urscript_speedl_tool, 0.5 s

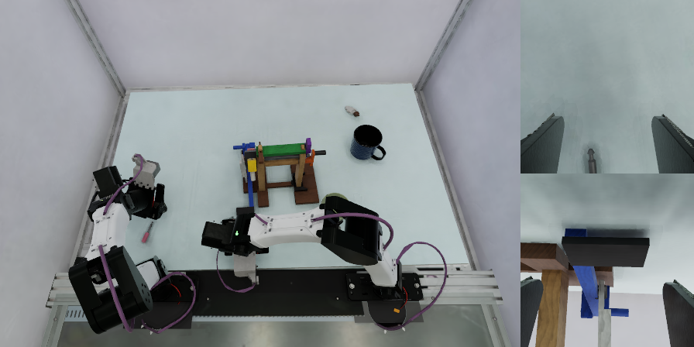R -68 918 369, -2 89 46, -100 1 -7, 71. L -340 904 418, 24 77 59, 95 -5 -31, 52. Camera 961, -2 87 50, 100 3 0

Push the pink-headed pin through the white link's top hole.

speedl(in_tool([0.000, 0.000, 0.000, 0.00, 0.00, 0.00]), a=5) # right
rq_move(43) # right
speedl(in_tool([-0.135, -0.004, -0.097, 0.03, 0.00, -0.05]), a=5) # left
rq_move(145) # left
